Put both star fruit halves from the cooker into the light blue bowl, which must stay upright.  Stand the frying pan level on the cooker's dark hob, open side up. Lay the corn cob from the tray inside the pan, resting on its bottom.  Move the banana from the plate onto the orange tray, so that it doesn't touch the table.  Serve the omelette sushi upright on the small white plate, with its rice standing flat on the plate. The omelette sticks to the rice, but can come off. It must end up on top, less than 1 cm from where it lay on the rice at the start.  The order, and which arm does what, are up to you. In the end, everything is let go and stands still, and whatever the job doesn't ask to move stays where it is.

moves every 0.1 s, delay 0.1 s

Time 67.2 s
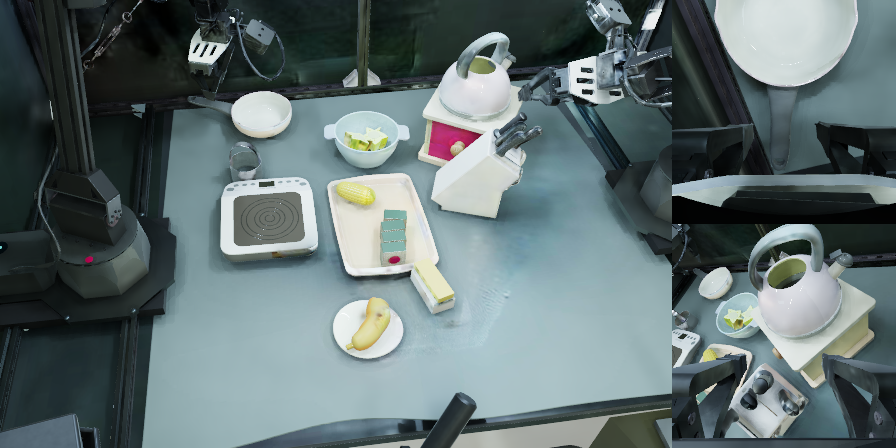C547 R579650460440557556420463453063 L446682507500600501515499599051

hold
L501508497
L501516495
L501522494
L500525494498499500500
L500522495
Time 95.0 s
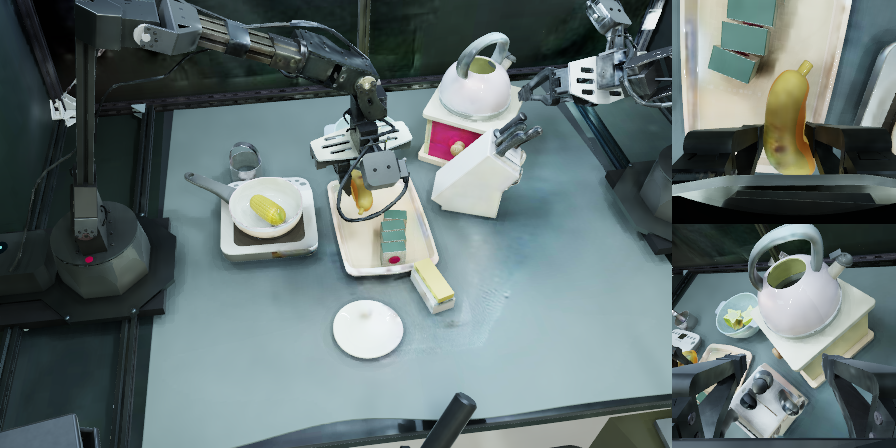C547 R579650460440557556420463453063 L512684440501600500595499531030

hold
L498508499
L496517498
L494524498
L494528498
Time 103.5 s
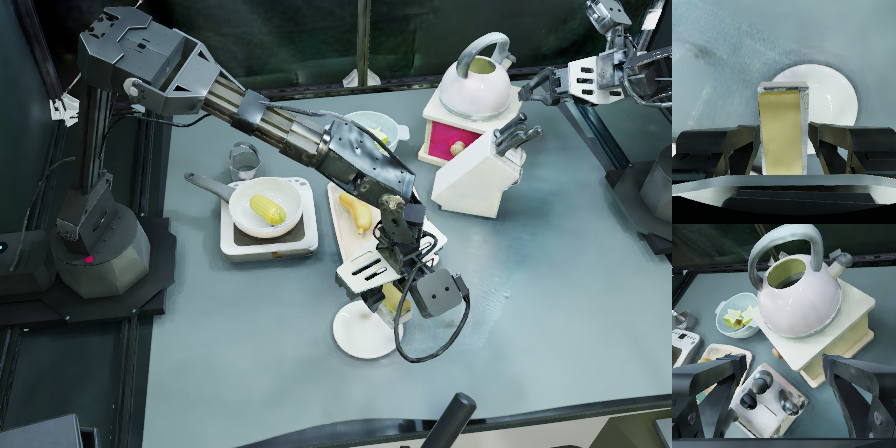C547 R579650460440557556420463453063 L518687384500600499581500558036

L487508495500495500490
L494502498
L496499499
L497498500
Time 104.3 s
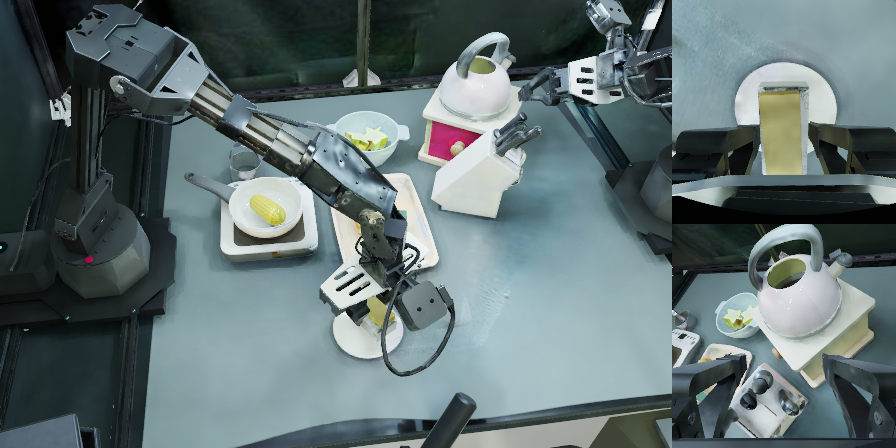C547 R579650460440557556420463453063 L515689383500600499578500562036

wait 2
L499505500
L498512500
L498515500
L498517500
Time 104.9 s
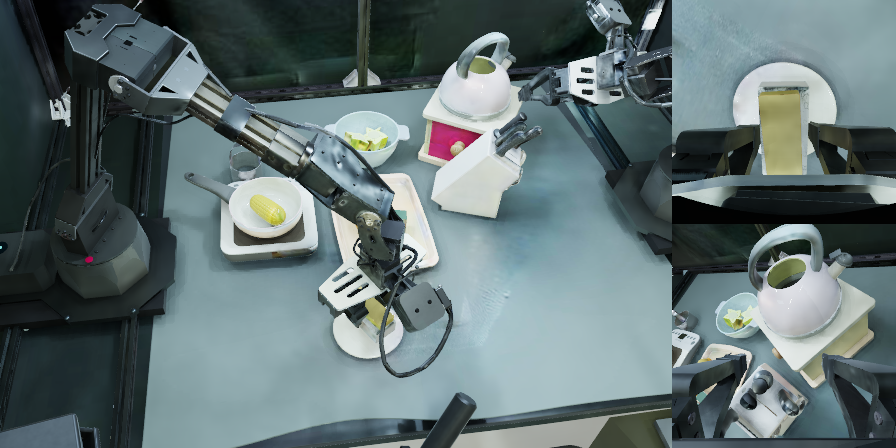C547 R579650460440557556420463453063 L515691382502600499578499562036

L500516501
L500514501
L500511501
L499509501
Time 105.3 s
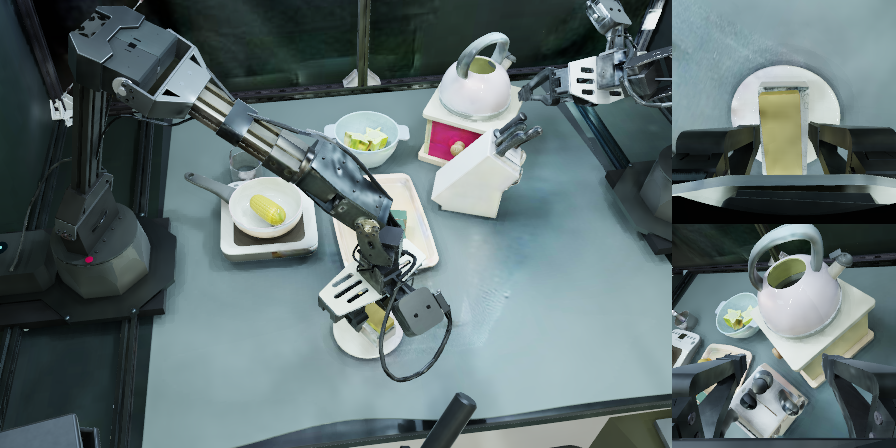C547 R579650460440557556420463453063 L515693382502600499578499562036

L499508501
L499507501
L499506501
L500503500
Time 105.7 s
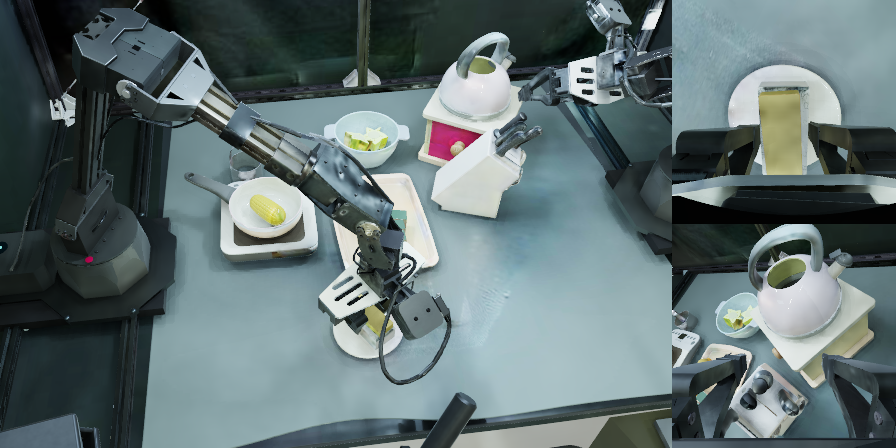C547 R579650460440557556420463453063 L514695382501600499578500562036

hold
hold
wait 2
L501499500500500499518
L501500500500500500518
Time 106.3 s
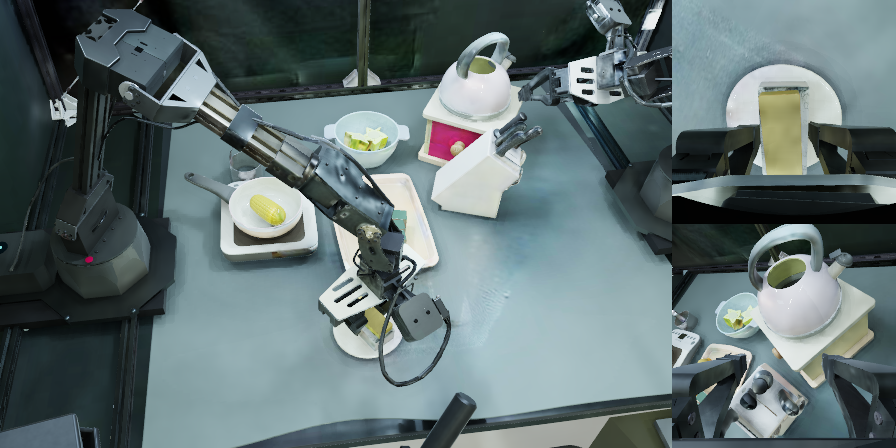C547 R579650460440557556420463453063 L514695382501600499578500562044

L500500500500500500516
hold
hold
hold
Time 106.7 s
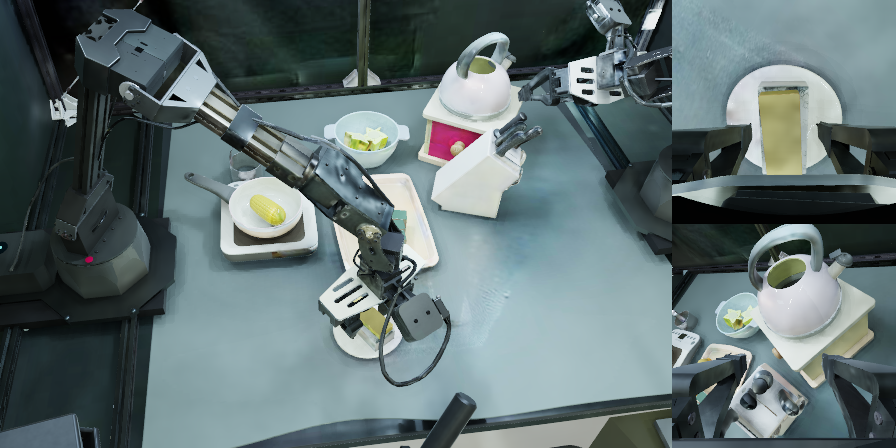C547 R579650460440557556420463453063 L514695382501600499578500562053

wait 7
L501489500
L500479500
L499459501
L499444500
L488444503
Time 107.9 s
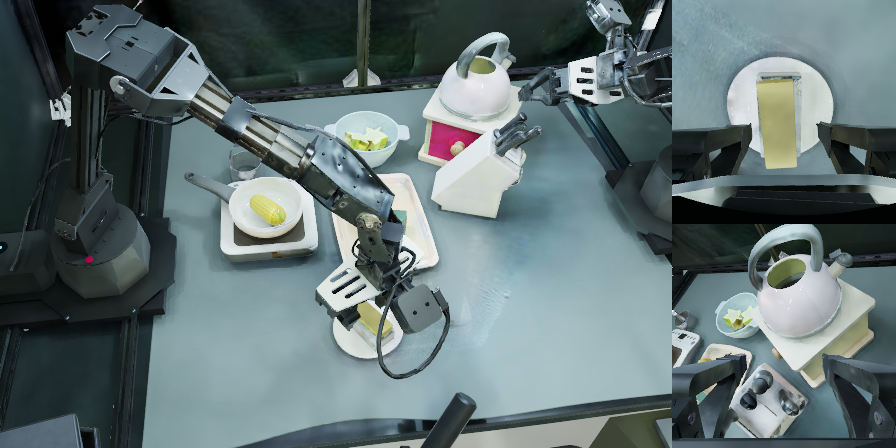C547 R579650460440557556420463453063 L513686383499600500578501562053

L477450506
L479467505
L484483504
L489493503
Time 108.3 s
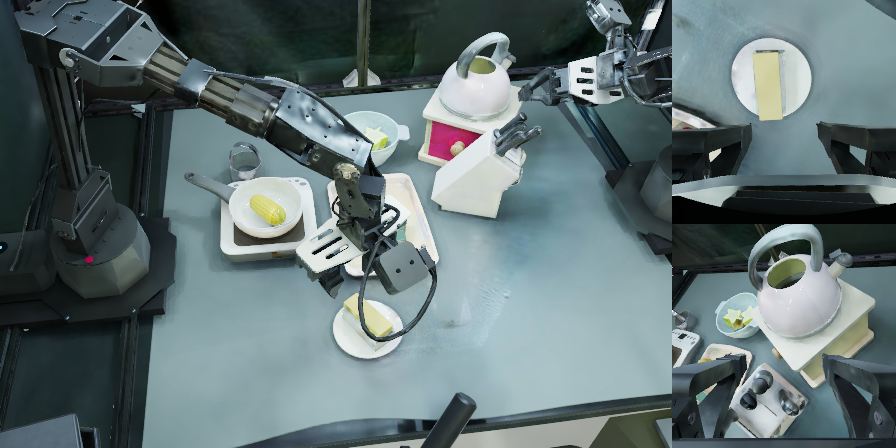C547 R579650460440557556420463453063 L507673385501600499579500562053

L490495503
L491495502
L493496502
L495498501
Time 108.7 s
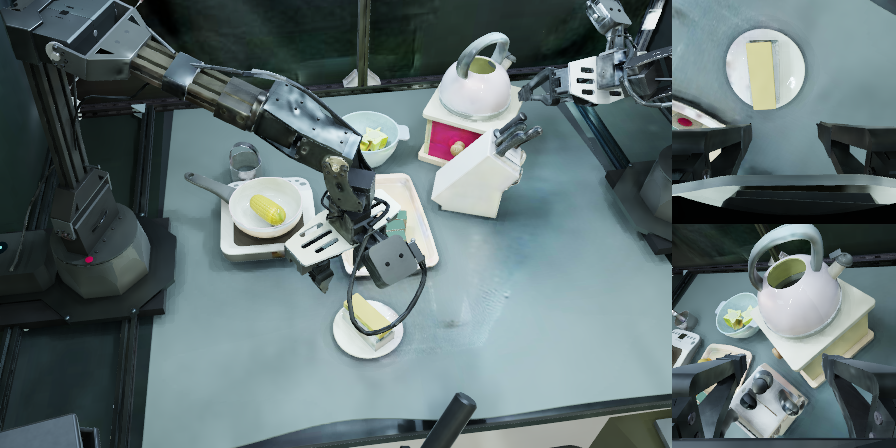C547 R579650460440557556420463453063 L504672385501600499578500562053

L497499501
L498499500
hold
hold
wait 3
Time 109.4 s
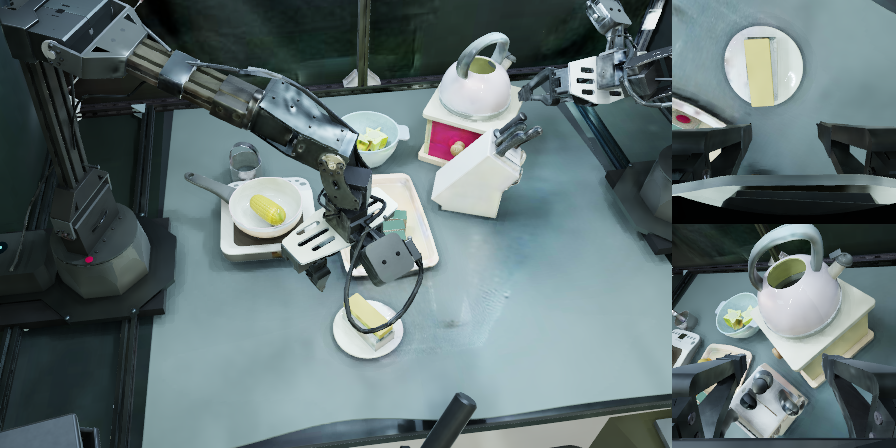C547 R579650460440557556420463453063 L504671385501600499578500562053

hold
hold
hold
hold
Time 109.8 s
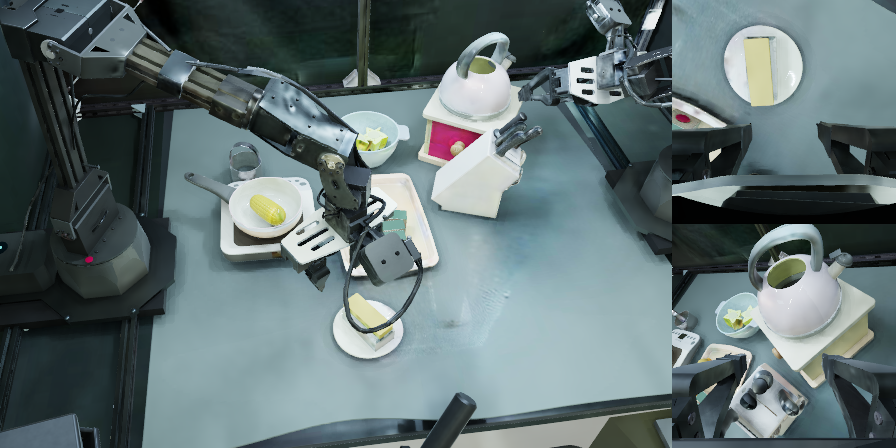C547 R579650460440557556420463453063 L504671385501600499578500562053

hold
hold
hold
hold
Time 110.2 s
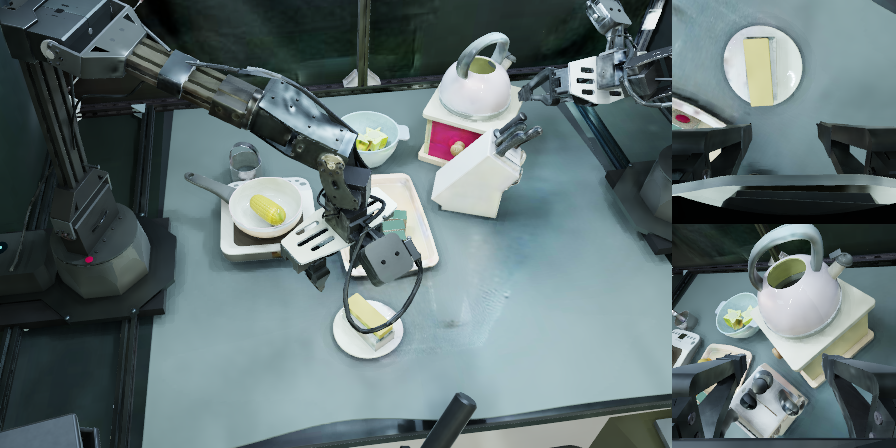C547 R579650460440557556420463453063 L504671385501600499578500562053

hold
hold
hold
hold
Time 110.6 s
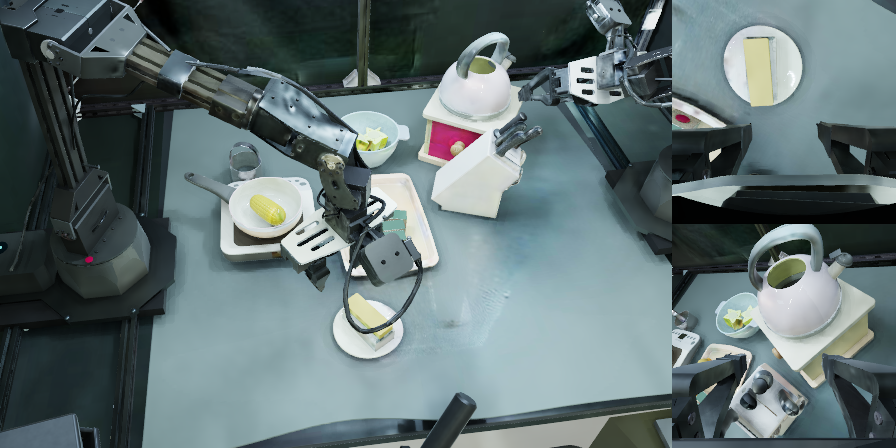C547 R579650460440557556420463453063 L504671385501600499578500562053

done
